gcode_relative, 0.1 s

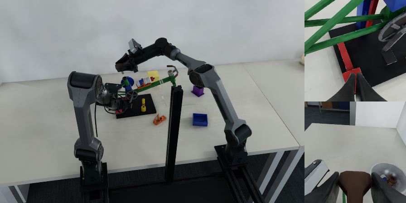R 408 148 262, -3 92 -38, 100 4 1, 37. L 339 171 82, 63 -22 -74, -33 -94 0, 0. Camera -688 184 1000, 74 -13 -66, -16 -99 2

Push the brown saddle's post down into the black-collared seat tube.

T1 G91 G1 X-1.0 Y-0.7 Z-3.3 A0.0 B0.6 C0.1 S0.0
